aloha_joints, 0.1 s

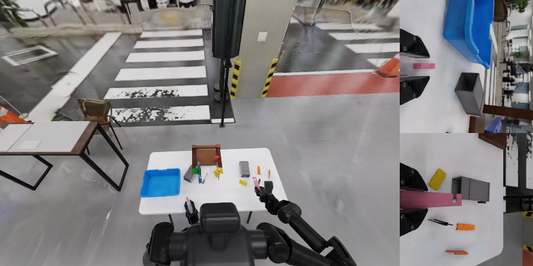R joints 45 -62 -19 -131 -75 28 -31, 383 -366 168, 71 0 -70, 0 -100 0, 26. L joints 2 24 -64 -74 23 -37 69, 343 170 24, 92 29 -25, 30 -95 0, 27. Camera -84 47 1376, 65 1 -76, -2 -100 -3
[0.042, 0.422, -1.113, -1.297, 0.395, -0.641, 1.212, 0.26, 0.793, -1.076, -0.333, -2.292, -1.308, 0.480, -0.534, 0.25]

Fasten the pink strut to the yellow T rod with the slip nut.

[0.049, 0.404, -1.086, -1.265, 0.394, -0.649, 1.187, 0.27, 0.793, -1.076, -0.333, -2.292, -1.308, 0.480, -0.534, 0.00]
